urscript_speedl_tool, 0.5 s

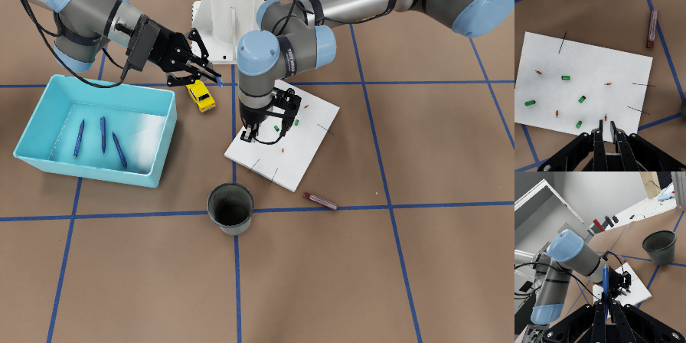R -66 574 483, 85 49 -16, -49 65 -58, 9. L 25 763 449, 0 100 0, -32 0 -95, 20. Camera 802, 4 91 41, 100 -5 0

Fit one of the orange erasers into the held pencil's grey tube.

speedl(in_tool([0.000, 0.000, 0.000, 0.00, 0.00, 0.00]), a=5) # right
rq_move(254) # right
speedl(in_tool([0.000, 0.001, 0.010, 0.00, 0.00, 0.00]), a=5) # left
rq_move(197) # left
